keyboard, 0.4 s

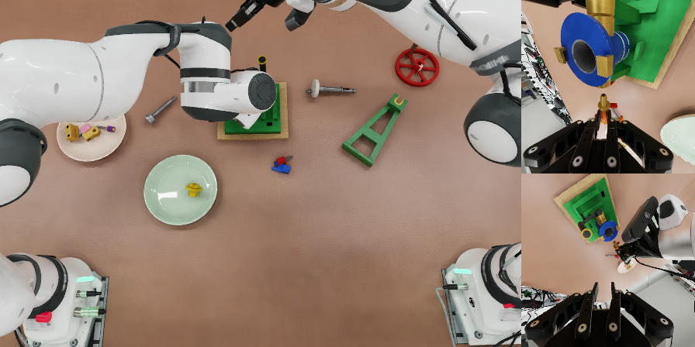R -76 755 639, -68 73 -6, -34 -39 -86, 31. L -174 917 536, -47 78 42, 5 50 -87, 17. Camera 1039, -2 94 33, 100 2 0

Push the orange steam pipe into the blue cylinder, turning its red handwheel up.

R> s1 x1 L> d1 x17
